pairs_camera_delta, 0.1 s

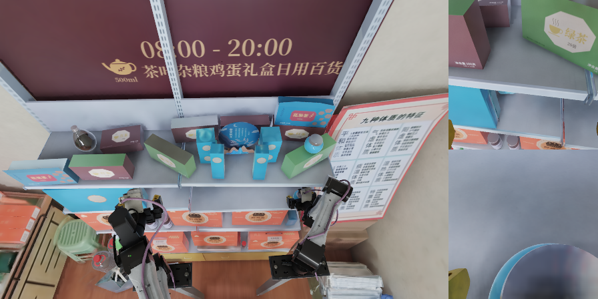R 400 247 1291, -17 -40 90, 98 -19 10, 94. L -298 183 864, -14 -50 85, 99 -15 8, 94. Camera 1244, -2 -56 -83

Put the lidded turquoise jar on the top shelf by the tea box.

R: position x=+3 y=+0 z=+3 rotation rx=-0.4 ry=+0.2 rz=+0.6 | L: position x=+0 y=+0 z=+0 grip=+1
